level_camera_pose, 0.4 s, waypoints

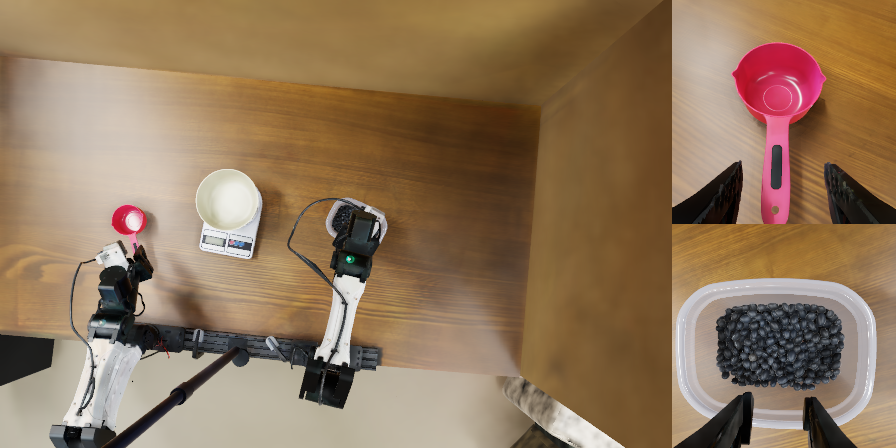R 55 1220 64, 9 94 33, 88 8 -47, 27. L -550 1253 15, -21 68 71, 95 -4 32, 49. Camera 1342, 0 100 7, 100 0 0
R514805266509594533588508453027 L362813254479568571595496532049

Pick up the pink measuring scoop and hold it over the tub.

R515805265506592540585516450026 L362826252478575563595501532048
